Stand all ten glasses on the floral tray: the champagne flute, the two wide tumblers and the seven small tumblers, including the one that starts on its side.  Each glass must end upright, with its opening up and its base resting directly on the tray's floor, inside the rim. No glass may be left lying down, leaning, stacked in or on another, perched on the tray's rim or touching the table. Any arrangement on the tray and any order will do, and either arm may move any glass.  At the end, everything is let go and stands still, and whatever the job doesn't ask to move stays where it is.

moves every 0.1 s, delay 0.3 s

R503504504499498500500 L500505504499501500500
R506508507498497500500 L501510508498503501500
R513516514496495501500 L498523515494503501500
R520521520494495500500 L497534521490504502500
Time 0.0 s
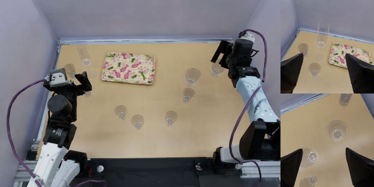C560 R597683404518548586594517471084 L436663368486494599598484513084

R521518522495494500500 L497534522490504502500
R521512525497493500500 L498533523490506502500
R521508526497492500500 L498530522491506502500
R522507527497492500500 L497528523491506502500
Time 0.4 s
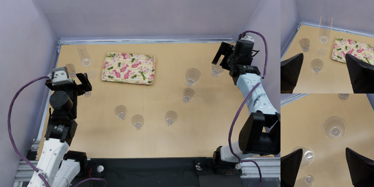C560 R600690405516554583594517471084 L434669371486501599598486514084

R521510525497492499486 L498528524491506502500
R519512521496492499486 L497527525491506503500
R516511518496492499489 L496522525492505504500
R516509518497493499486 L495518527493505504500
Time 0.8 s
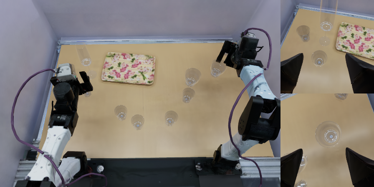C560 R607697412512559580595516474084 L432684378488519597598490514084

R515508516497494499487 L495513530494505504500
R514509514497494499491 L494511531495504504500
R510503510499496499500 L495501524499504504500
R509502509499496499488 L496499520501503503500
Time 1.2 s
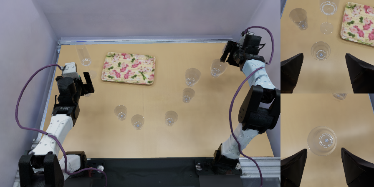C560 R613704419507565576596515478062 L431702383491539592599494513084

R508500508500497499488 L496496519503503503500
R509500510500497499491 L496497520503503503500
R509501508 L496499520502503503500
R508501507 L496495518503502502500
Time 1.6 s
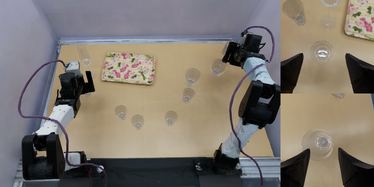C560 R615708421505567574597515480051 L429710388492548587599497511084

R507498506501497500500 L496490519504502502500
R506495506502498499500 L496486517506502502500
R506495506502498499488 L496486515506502502500
R506496505501498499488 L497488513506502502500
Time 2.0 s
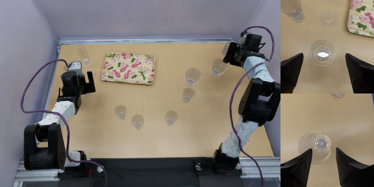C560 R616711422504569572597514481046 L429716390492553585599498511084

R506498505501498499491 L497490513505502502500
R506500506 L497493513504502501500
R506499505 L497492512504502501500
R505497505 L498489512505502501500
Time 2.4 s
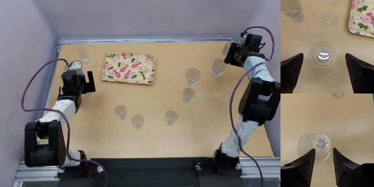C560 R616712423503569572597515481035 L429717391492553584599499510084

R505495505 L498485512506502501500
R505494505 L498484512506502501500
R505494505 L498484512506502501500
R505494505 L498484512506502501500
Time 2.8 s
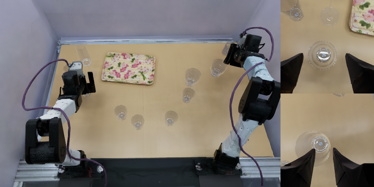C560 R617713423503570571597514482035 L429719391492555583599499510084

R505494505 L498485511506501501500
R504494505 L499489508504501501500
R502495504 L500495504
R500496503
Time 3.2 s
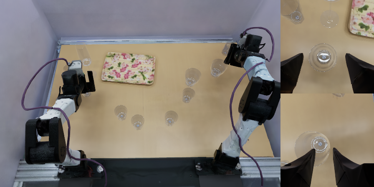C560 R617713423503570572597514482035 L428718392492554584600499510084

hold
L499502499
hold
hold
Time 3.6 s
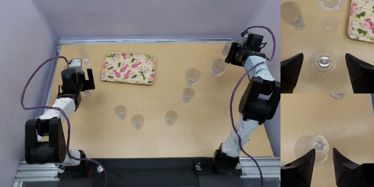C560 R618712424503569573598514483035 L428715394493550586600500508084

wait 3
R500508501
R500516502
R499526501
R498536498
R495537494497499502500
R493532495497499502500
R493521496
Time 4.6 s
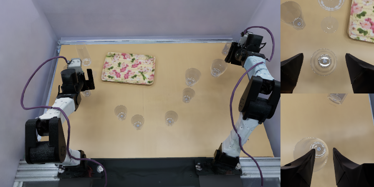C560 R619714426503567574598514483035 L428715394493550586600500509084

R494513496
R494510495
R493510495
R493511494
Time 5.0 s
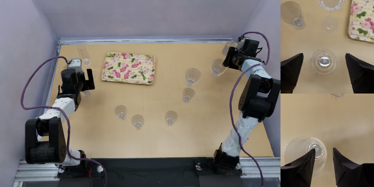C560 R618721425503568573598514483035 L428715394493550586600500509084

R494510494497499501500
R496506496
R497502498
R498501499499500500465
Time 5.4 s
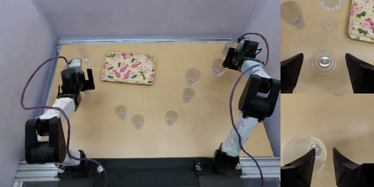C560 R618722425502568573598514484035 L428715394493550586600500509084

R498501499500500500465
R499500499500500500478
R500500499500500500495
R500501497499500500495
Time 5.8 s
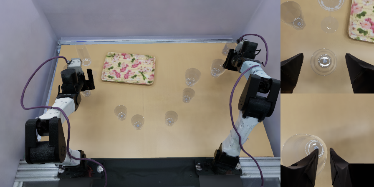C560 R618723424502569573598514484022 L428715394493550586600500509084

R499502496498500500495
R499496494497500501495
R498489492496500501495
R494469497497499501495
R490448501498497500495
R479444512501495500495
R470447521504493499495
R462460522503492499495
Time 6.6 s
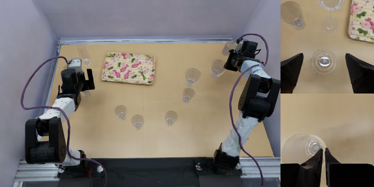C560 R617723423501571570597515484006 L428715394493550586600500509084

R470474515501494500495
R472484515500495500495
R472492515499495500495
R468494518500494500495
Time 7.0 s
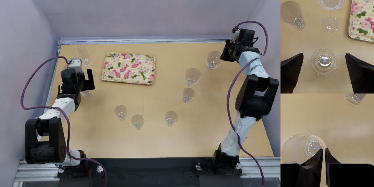C560 R607710429495569572599515492006 L428715394493550586600500509084

R474492516501495499495
R469488513502494499495
R468486512502494499495
R463485513503493499495
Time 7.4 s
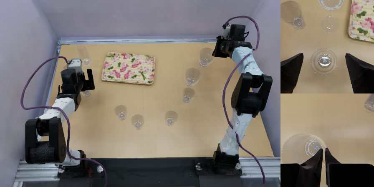C560 R598709433490570571599515498006 L428715394493550586600500509084

R473486512503496499495
R469489508502495499495
R468489506501494499495
R463488506502493499495
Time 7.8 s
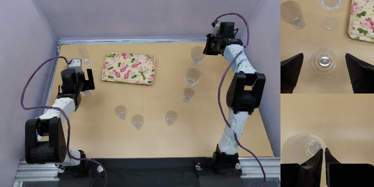C560 R584709436483570569598515508006 L428715394493550586600500509084

R473487506502495499495
R468488504502494499495
R467488505502494499495
R461488505502492500495
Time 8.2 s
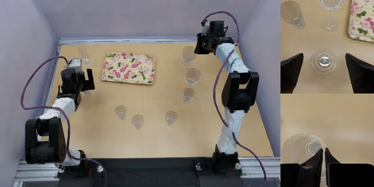C560 R573709437478570568597515516006 L428715394493550586600500509084

R471488505502494500495
R468488503502493500495
R467488501502493500495
R460487501503492500495
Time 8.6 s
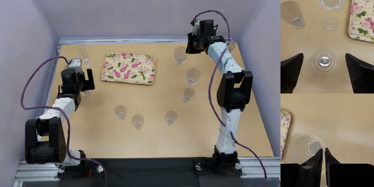C560 R561708437472570565596516524006 L428715394493550586600500509084

R469487502503493500495
R465487498503493500495
R466487496503493500495
R461486493503492500495
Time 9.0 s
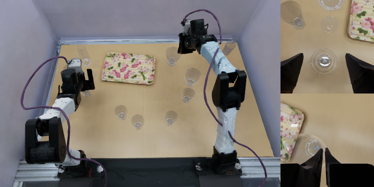C560 R550708436467570563594516531006 L428715394493550586600500509084

R471486497503494500495
R468486493504493500495
R469487490504494500495
R465488486504493500495
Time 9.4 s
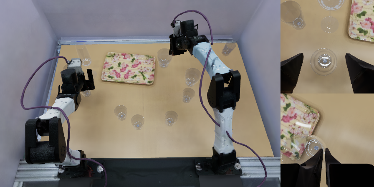C560 R538707433462570560591516539006 L428715394493550586600500509084

R474488489504495500495
R475487490504495500495
R480484494506496501495
R483484495506497501495
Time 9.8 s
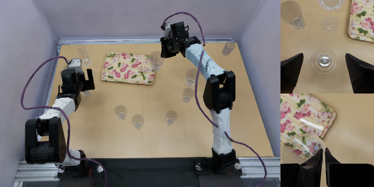C560 R527708428458571556587516546006 L428715394493550586600500509084

R486485496506498501495
R487481497507498502495
R488477500508499502495
R493477502508500502495
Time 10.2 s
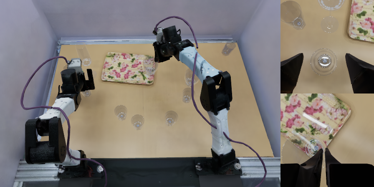C560 R520712423455573552585516550006 L428715394493550586600500509084

R497476505508500502495
R500478506508501503495
R501478506507501502495
R500479506507500502495
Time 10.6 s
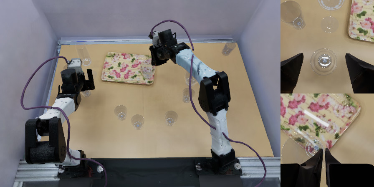C560 R516714421454573550583516553006 L428715394493550586600500509084

R499474507508500503495
R499473507508500503495
R500473507508500503495
R500471507508500503495
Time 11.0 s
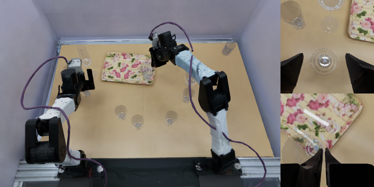C560 R516717420454574550583516553006 L428715394493550586600500509084

R500470507508500503495
R500470507508500503495
R500472506507500502495
R500477505506500502495
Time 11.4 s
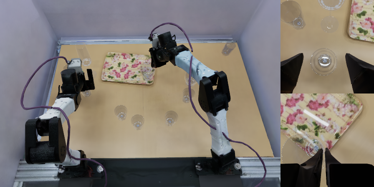C560 R516717420454573550583516553006 L428715394493551586600500509084

R500488504503500501495
R500498503
R500503502
R500504501
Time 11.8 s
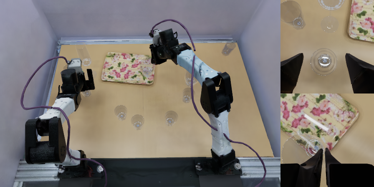C560 R515710421452569554583515554006 L428715394493551586600500509084

R500504501
R500504501
R499504501
R500505500
R500507499
R501510498
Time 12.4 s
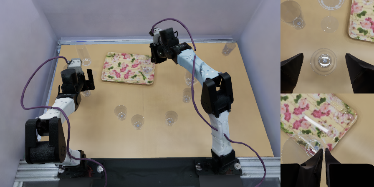C560 R515709422452568555583515554006 L428715394493551586600500509084

R501510498
R501509498
R501507498
R501505498
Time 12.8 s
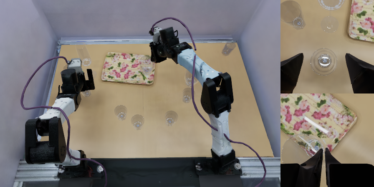C560 R515708422451567556582515555006 L428715394493551586600500509084

R501502499
hold
hold
R498512500 L499507502502500500500
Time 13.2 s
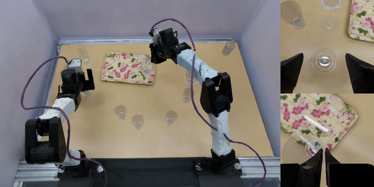C560 R515710422452569554583515554006 L428715394493551586600500509084

R496523500 L498515503503500500500
R496534499499501500495 L498525503
R497541500498501500495 L498526505503500500500
R497534501 L499516507504500500500
R496524503 L500507509506500500500
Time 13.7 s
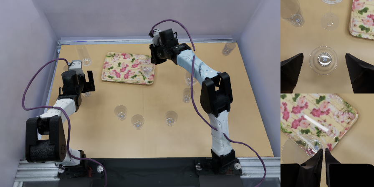C560 R515711422452569554583515554006 L428718393493551585600500509084

R496511503 L500498510507500500500
R498508502 L500494509506500500500
R499506502 L500492508505500500500
R499506501 L500491507505500500500
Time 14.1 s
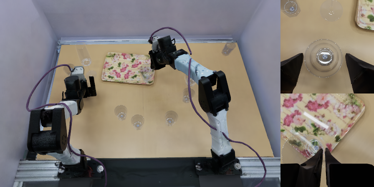C560 R515722421453571552583516554006 L428729391492555583600500509084

R500507500 L500492507504500500500
R500507500 L500492506504500500500
R500506499 L500494505503500500500
R501507498 L500495504
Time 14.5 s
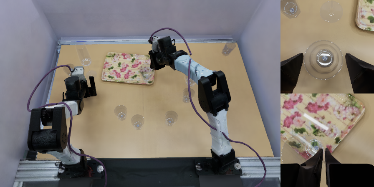C560 R515722421452570553583516554006 L427729392492553584600500509084

R501507497 L500497503502500500471
R501507496 L500498502501500500471
R502507496498500498514 L500499501501500500479
R502507496498500498511 L500500500500500500494
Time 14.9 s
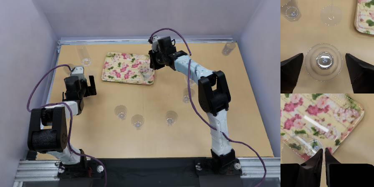C560 R514722422451568554583516554006 L427728393492551586600500509080

R502507495497500498510 L500501499499500500493
R501502496 L500503498498500500493
R502493496498500498500 L500497496497500500490
R503485496497500498500 L500492494496500500490
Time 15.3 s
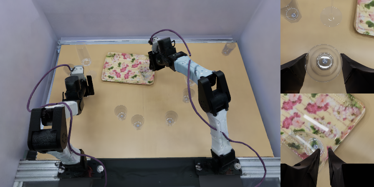C560 R515724421452569554583516553017 L427727394492550586600500509062

R502461500500501499500 L505470496497500500490
R499434507504501502500 L511448498499499500504
R510432515507505503500 L524444501501500500500
R524442518508508503500 L536453502502501500490
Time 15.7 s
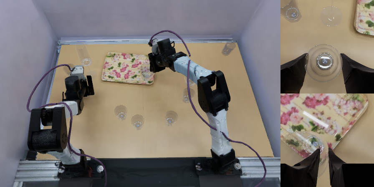C560 R515725419454573551583516553017 L427727393492552585600500509062

R539456517507511503500 L543475496
R538461516507510503500 L532492493496500500490
R544464518509512503500 L530492495497498500504
R543466518510512503500 L531488499499498500500
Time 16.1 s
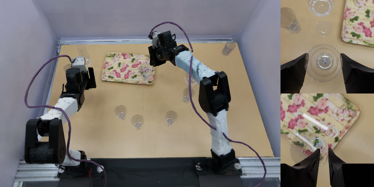C560 R515715422454571554584515552017 L433712395493547588600500508062

R543469519511513504500 L539485502500499500490
R535467520512511504500 L534488502
R537467523513512504517 L531492506499500501490
R539466525514513504517 L530493510498499501504
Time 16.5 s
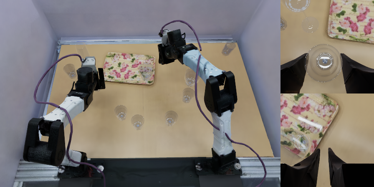C560 R529715425461572558589514543017 L446711394497551586600499504062

R543466526515514504513 L535490515499500501500
R537465523514512503500 L531490512500501501490
R539464524515513503519 L528490516500501501490
R540464525516514502519 L523490523499500501490
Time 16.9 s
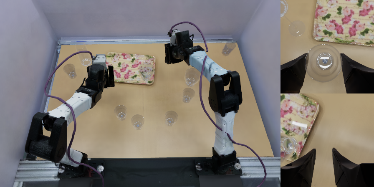C560 R538716428467570563593513535032 L456710396499551586600499501062

R544465525516516502513 L526487531499500501504
R538464523515514502500 L521489523
R541464524516514502518 L517490523499501501490
R542464524516515501518 L512490527498502501490
